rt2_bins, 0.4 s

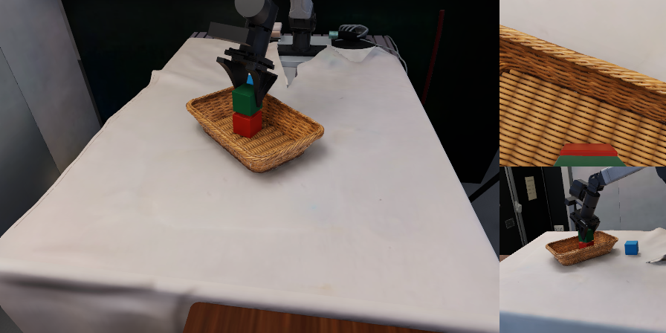R 507 -99 88, 46 -23 -86, -45 -89 0, 44. Camera 1209 17 453, -77 -14 -62, -15 99 -3

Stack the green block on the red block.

0 129 128 126 128 128 128 153
